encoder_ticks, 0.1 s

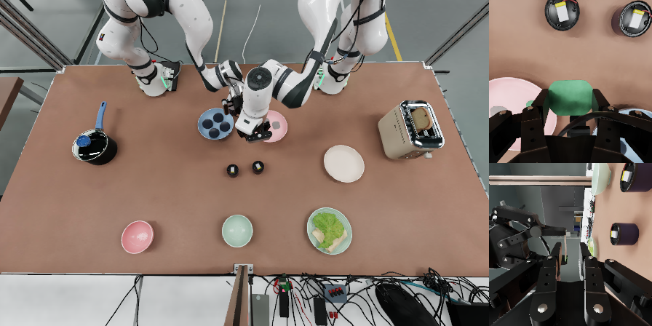R joints 72 35 3 -121 -116 99 -112, 386 28 161, 98 21 1, 1 -1 -100, 27. L joints -75 25 29 -105 -17 127 -51, 429 49 178, 0 -4 -100, 22 -98 3, 49. Camera 822 24 940, -33 -1 -94, 0 100 -1
2868,2450,2079,673,729,3174,769,27,1193,2332,2380,851,1859,3495,1470,49

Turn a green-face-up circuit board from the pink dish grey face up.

2866,2442,2080,663,717,3189,775,26,1200,2378,2382,907,1868,3464,1456,38
